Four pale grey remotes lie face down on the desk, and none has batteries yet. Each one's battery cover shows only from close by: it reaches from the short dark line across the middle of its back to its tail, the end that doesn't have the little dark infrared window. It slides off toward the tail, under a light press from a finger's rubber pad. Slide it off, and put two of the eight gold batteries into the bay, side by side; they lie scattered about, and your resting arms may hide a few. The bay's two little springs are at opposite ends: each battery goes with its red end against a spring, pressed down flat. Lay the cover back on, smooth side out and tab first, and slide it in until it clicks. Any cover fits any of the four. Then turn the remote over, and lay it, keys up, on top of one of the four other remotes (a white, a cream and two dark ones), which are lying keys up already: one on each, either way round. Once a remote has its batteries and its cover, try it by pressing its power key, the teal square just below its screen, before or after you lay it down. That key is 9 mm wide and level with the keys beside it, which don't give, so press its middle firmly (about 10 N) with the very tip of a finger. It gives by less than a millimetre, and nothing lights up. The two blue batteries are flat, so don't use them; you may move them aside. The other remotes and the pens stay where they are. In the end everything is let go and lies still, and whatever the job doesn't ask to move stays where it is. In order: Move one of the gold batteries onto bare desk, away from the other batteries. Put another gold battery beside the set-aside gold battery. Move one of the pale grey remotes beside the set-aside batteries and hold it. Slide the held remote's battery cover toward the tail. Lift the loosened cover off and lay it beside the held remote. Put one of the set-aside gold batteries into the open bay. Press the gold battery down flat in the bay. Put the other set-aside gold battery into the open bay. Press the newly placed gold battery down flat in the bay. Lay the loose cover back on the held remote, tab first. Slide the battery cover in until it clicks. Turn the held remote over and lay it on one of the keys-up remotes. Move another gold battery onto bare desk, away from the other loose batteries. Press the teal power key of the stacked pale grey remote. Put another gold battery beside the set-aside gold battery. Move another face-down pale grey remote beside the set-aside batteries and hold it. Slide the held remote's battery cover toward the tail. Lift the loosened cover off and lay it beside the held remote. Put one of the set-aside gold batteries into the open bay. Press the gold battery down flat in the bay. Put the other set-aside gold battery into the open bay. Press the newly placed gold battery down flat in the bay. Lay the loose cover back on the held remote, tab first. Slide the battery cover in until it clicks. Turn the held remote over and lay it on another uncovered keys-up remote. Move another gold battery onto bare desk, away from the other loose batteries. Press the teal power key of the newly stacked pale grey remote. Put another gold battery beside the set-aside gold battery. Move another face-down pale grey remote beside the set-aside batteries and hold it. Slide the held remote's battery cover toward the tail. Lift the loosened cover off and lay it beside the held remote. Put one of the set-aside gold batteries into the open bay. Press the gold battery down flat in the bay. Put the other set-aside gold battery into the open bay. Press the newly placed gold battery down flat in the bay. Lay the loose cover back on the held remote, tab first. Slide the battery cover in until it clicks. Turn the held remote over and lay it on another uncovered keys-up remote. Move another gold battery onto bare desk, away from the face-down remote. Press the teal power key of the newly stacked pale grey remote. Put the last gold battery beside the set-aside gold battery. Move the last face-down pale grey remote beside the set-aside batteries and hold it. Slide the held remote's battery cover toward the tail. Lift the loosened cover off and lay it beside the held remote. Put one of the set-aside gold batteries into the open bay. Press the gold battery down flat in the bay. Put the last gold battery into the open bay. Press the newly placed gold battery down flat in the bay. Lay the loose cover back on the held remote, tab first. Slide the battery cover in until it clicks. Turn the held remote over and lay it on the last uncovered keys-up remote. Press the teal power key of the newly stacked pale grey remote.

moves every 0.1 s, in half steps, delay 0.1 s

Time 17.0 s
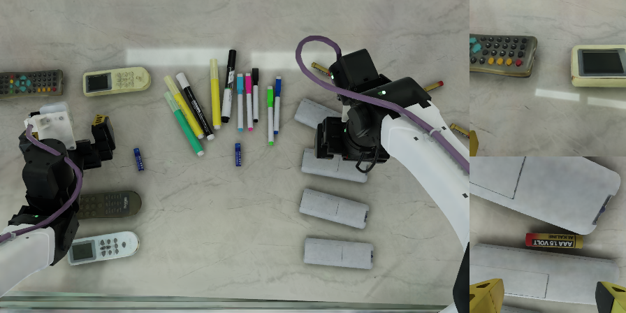C579 R547702294498600499600502494058 L424700308483553583598504518094

R503538518498510494500
R502540516498508494500
R504540514497508495500
R504542509496506493500
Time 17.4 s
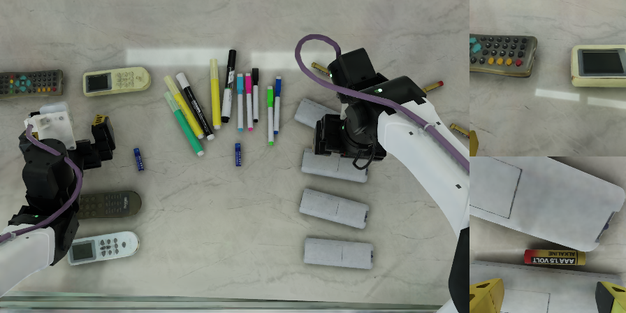C579 R547705296498600500600502492058 L424700308483553583598504518094

R506540507496506493500
R505538505496506493500
R507536502494506493500
R508536498494506493500
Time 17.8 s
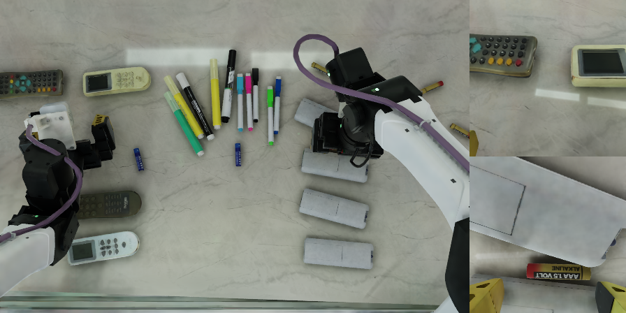C579 R546707298497600501600503492058 L424700308483553583598504518094

R509534496492506492500
R509530496494506491500
R511530493492506492500
R511530493492506492500
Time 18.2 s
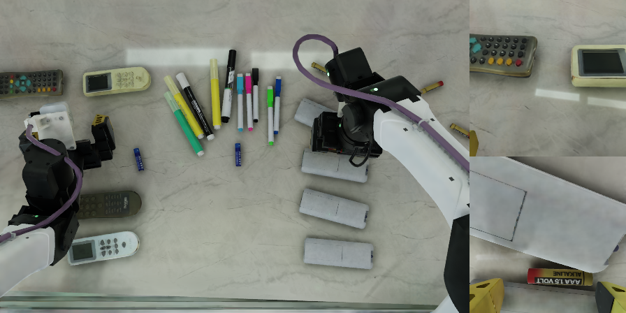C579 R546707298497600501600503492058 L424700308483553583598504518094

R509530494492506492500
R509524496494504493500
R506512498498504494500
R504502501
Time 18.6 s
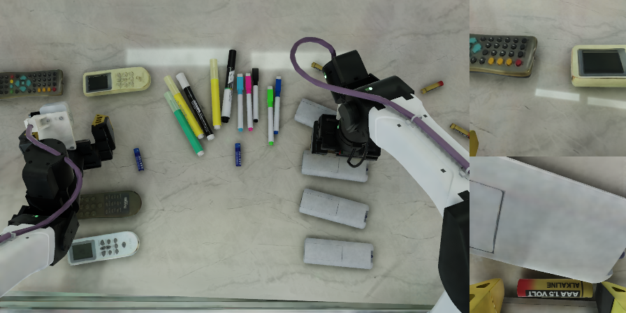C579 R547711297500600498599500490058 L424700308483553583598504518094

hold
hold
hold
hold
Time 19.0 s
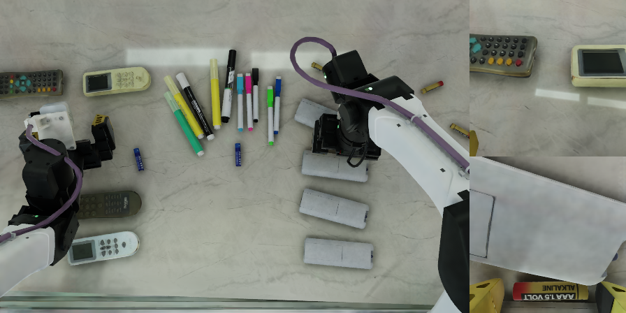C579 R548711298501600498599499489058 L424700308483553583598504518094

R498500499498498501479
R499500498498498501479
R498500499498498501489
R498500499498498501494
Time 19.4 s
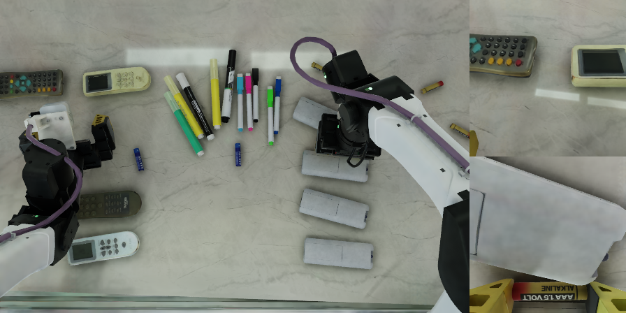C579 R548711298501600498599499489044 L424700308483553583598504518094

R498500499498498501494
R499500498498498501494
R499500498498498501504
hold
R497470503502500501500
R495442505505500503500
R493424498503496503500
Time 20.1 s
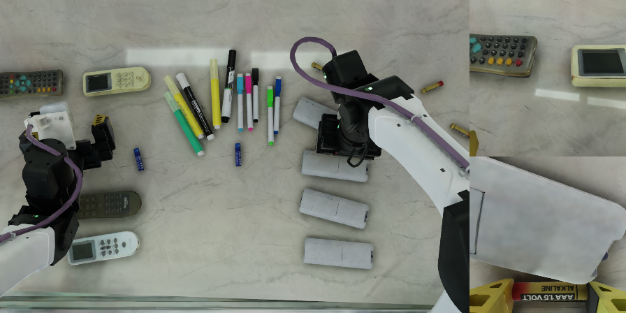C579 R548710297501600498599498489044 L424700308483553583598504518094

R489412490503492503500
R465404470505474503500
R440400452507456504500
R408420414505430503500
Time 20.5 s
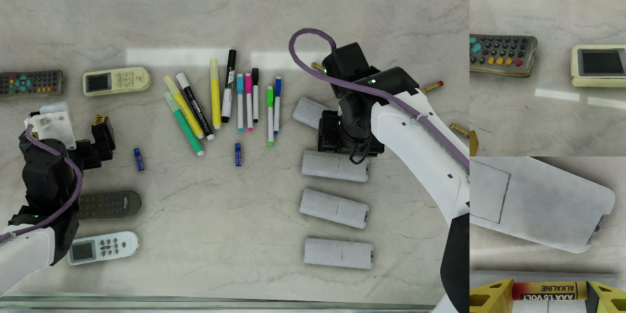C579 R546703296502600496600498494044 L424700308483553583598504518094

R392442387501412502500
R377462383498400501500
R370478389498394501500
R369484393500394500500
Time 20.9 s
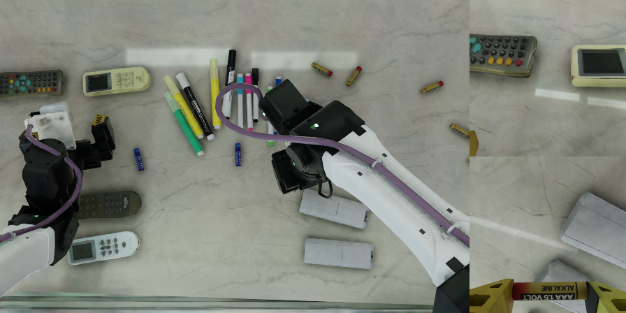C579 R525697280502600497592499539044 L424700308483553583598504518094

R366488398501394502500
R366498396501392502500
R370506395501392502500
R379510401501398502500
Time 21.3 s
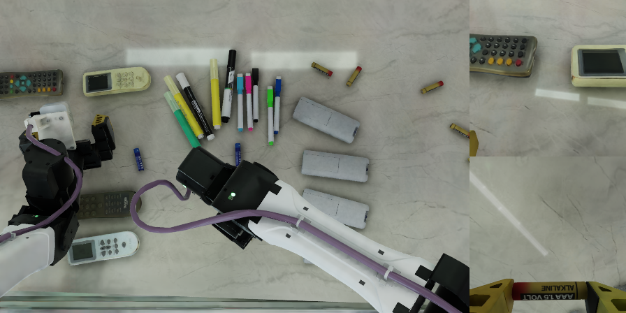C579 R505697265502600498562500579044 L424700308483553583598504518094

R384510410501404502500
R416516433499424498500
R446522452499442496500
R468522479502466499500
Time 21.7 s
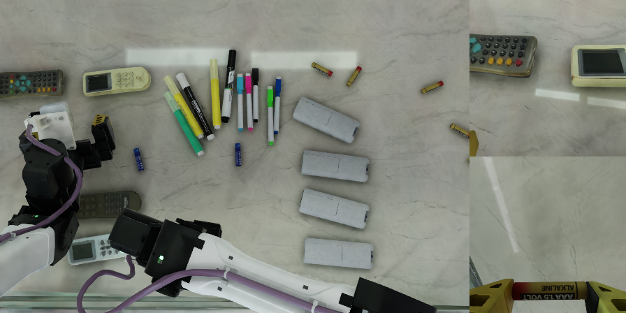C579 R484702247503600499512501599044 L424700308483553583598504518094

R467518500504482507500
R468518510504490509500
R464522513505494511500
R468526512504496509500
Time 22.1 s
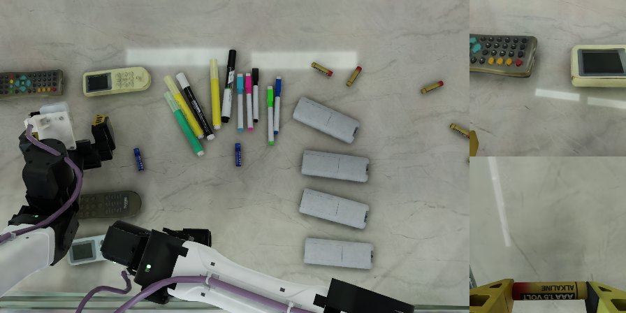C579 R482707246505600498502502600044 L424700308483553583598504518094

R470524512504498507500
R473516509504498507500
R477506508504498507500
R481504507504498507500
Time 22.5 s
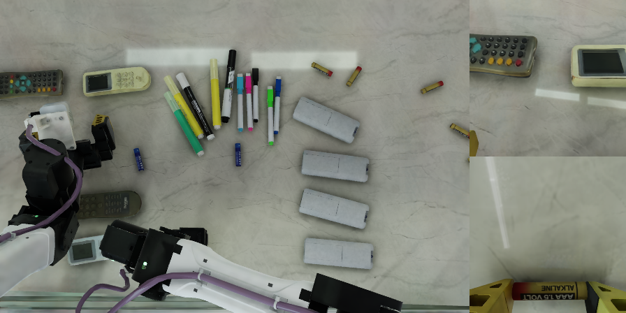C579 R480711246505600498502502600043 L424700308483553583598504518094

R481504507504498507500
R481504507504498507500
R481504507502498508500
R481504507502498508500
R485504504502498506500
R488504503
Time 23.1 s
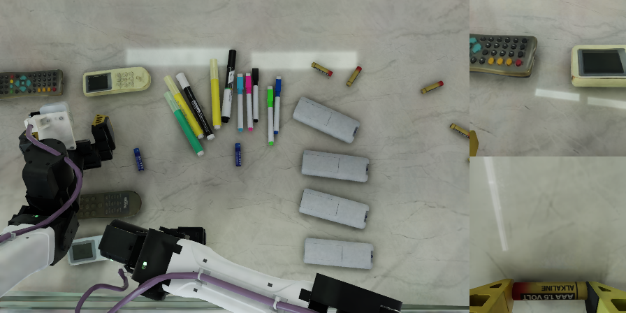C579 R479711247503600499501501600043 L424700308483553583598504518094

R492504502
R496504501
R500504500
R504504499
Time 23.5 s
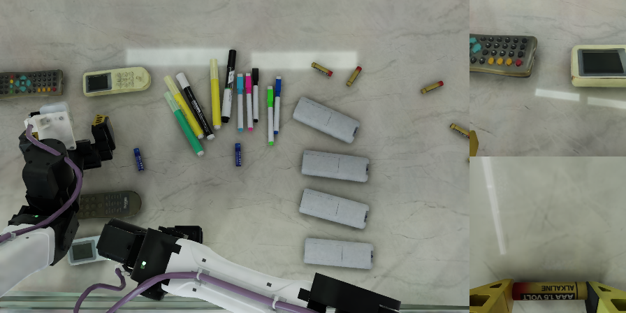C579 R478711247501600500501500600043 L424700308483553583598504518094

R504504499
R504504499499500498519
R504504499499500498519
R504502499499500498512
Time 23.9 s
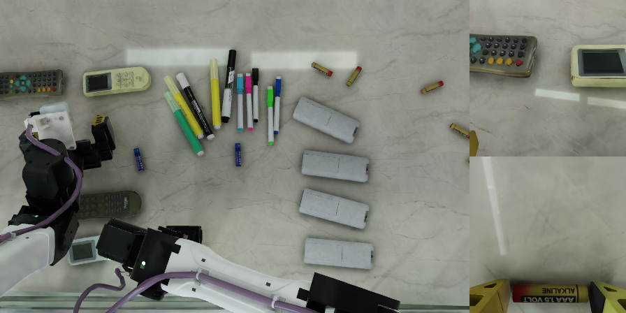C579 R477711247501600500500500600055 L424700308483553583598504518094

R506502498
R506502498
R506502498
R514478496
R523454492499500496500
R547448498497510490500
R573442502496518486500
R605428522496540486500
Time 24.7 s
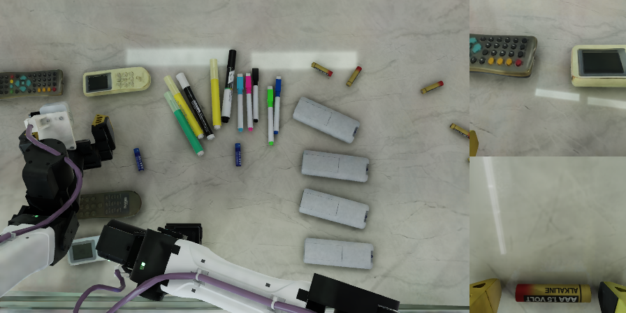C579 R478711247502600499500501600061 L424700308483553583598504518094

R627416543498562492500
R633412573503586503500
R628416589509598512500
R632428588509606510500
